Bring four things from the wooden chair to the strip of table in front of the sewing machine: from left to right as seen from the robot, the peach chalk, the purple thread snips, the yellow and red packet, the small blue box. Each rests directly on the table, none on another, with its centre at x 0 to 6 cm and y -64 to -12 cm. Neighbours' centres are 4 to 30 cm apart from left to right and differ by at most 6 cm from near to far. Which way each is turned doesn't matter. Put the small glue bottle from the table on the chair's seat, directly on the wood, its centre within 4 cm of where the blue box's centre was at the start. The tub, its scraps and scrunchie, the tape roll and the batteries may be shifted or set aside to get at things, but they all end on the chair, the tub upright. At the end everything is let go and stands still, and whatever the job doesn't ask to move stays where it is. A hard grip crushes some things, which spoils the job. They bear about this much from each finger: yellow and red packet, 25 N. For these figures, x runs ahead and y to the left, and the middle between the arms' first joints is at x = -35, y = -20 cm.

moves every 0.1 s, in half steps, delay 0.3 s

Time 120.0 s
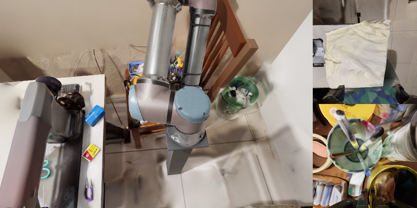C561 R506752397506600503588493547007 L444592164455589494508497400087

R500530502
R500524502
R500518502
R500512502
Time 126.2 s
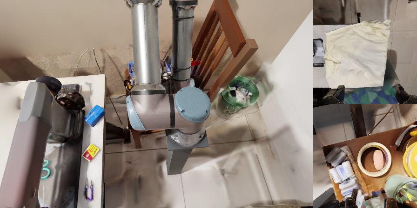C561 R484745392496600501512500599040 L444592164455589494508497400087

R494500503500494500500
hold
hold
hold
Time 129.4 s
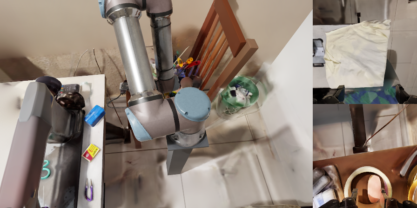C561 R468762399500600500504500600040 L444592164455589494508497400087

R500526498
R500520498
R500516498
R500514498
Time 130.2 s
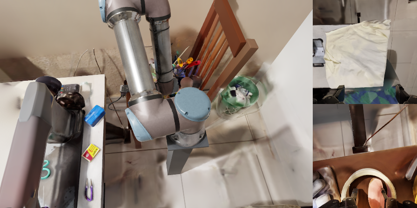C561 R468767399500600500504500600040 L444592164455589494508497400087

R515502494
R513502493
R513502493
R511502493
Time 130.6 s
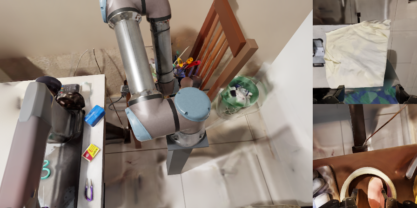C561 R469768399499600501504499600040 L444592164455589494508497400087

R511502495
R511502495
R511500495
R510500495
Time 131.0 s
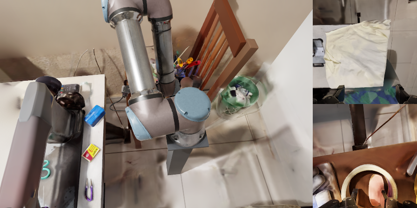C561 R470768398499600501504499600040 L444592164455589494508497400087

R510500495
R510500495
R510502495
R509502493
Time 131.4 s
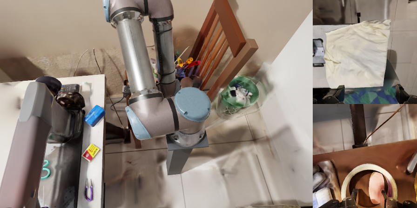C561 R471768398500600501504499600040 L444592164455589494508497400087

R509502493
R507502493
R508502495
R506500495
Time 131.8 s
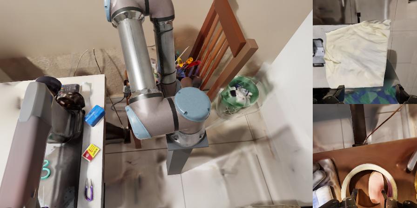C561 R472768398500600501504499600040 L444592164455589494508497400087

R504500496
R504500496
R502500496
hold
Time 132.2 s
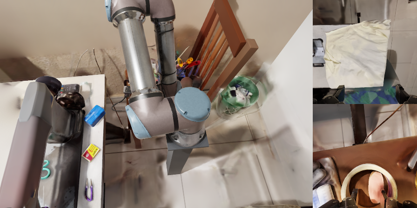C561 R473768398500600501504500600040 L444592164455589494508497400087

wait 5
R493500511500496502500
R486500522501492506500
R486500522501492506500
R485500526501494506500
R487498526
R488498521
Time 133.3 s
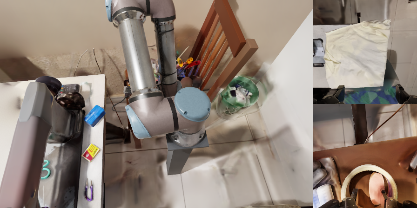C561 R472768397499600500503500600040 L444592164455589494508497400087

R490498519
R493498513500500500494
R495498507500500500494
R496502504500500500494
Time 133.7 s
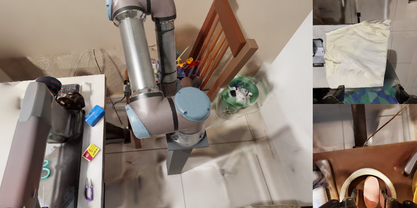C561 R471768400497600500501500600040 L444592164455589494508497400087

R496506504
R496510504
R498514502
R498514500
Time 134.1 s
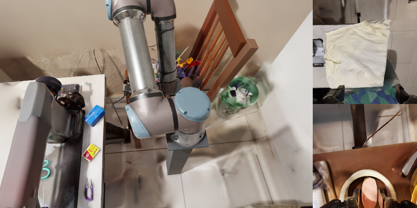C561 R470768401497600500501500600035 L444592164455589494508497400087

R498514502
R498510502
R498506502
R498504502502500500465
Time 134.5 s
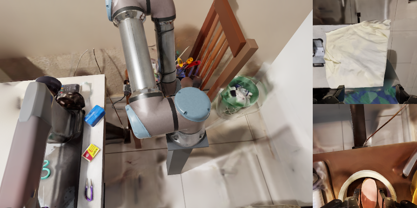C561 R470769401497600499501501600034 L444592164455589494508497400087

R498502502502498500465
R498500502500500500465
hold
R500500500500500500471
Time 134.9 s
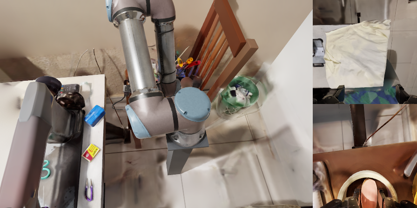C561 R470770401497600500501500600034 L444592164455589494508497400087

R500500500500500500471
R500500500500500500471
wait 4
R500488500
R500476500
R500464500
R502454500
R502450498
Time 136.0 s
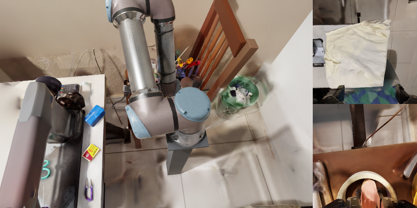C561 R470770401497600500501500600028 L444592164455589494508497400087

R502460498
R502460498
R502460500
R500456500
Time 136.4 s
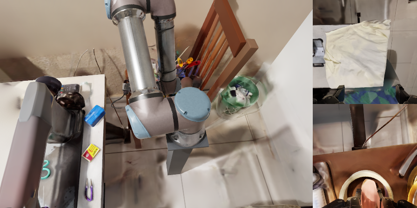C561 R470766401497600500501500600028 L444592164455589494508497400087

R500452500
R502450500
R502460498
R502472498
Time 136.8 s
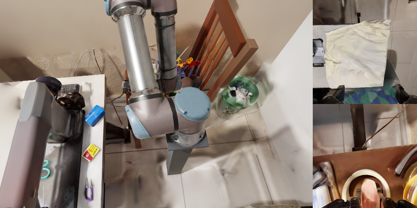C561 R470762401497600500501500600028 L444592164455589494508497400087

R502482498
R502490498
R502494498
hold
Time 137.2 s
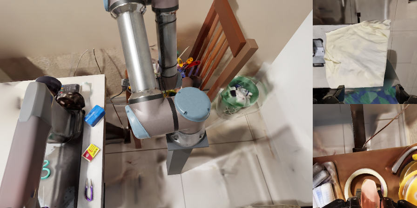C561 R470756401497600500501500600028 L444592164455589494508497400087

hold
hold
hold
hold
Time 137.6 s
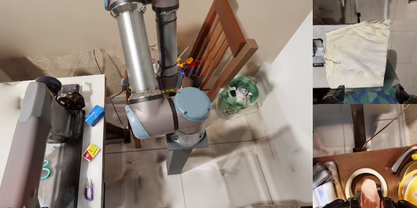C561 R470755401497600500501500600028 L444592164455589494508497400087

R498498502
R492486503500498500490
R484468504500494500490
R476446503500492500490
R466422500500488500490
R457398493500486500490
R452376485500482500490
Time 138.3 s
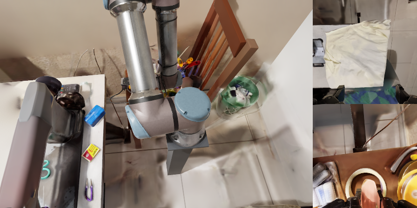C561 R470754401497600500500500600028 L444592164455589494508497400087

R447358472500480500490
R445342458500476500490
R445332440500476500490
R449326421500474500490
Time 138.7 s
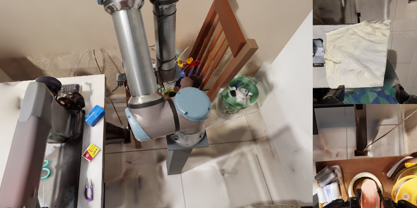C561 R465742401497600500495500600028 L444592164455589494508497400087

R457324402500472500490
R465326383500472500490
R478332368500470500490
R488344354500470500490
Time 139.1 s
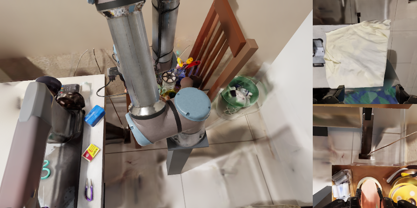C561 R458722395497600499485500599028 L444592164455589494508497400087

R501358347500472500490
R513374342500472500490
R523390343500474500490
R534408347500474500490
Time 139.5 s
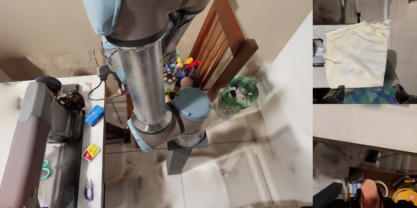C561 R455704382497600499475500597028 L444592164455589494508497400087

R539424355500476500490
R542440367500478500490
R542454383500480500490
R540466401500484500490
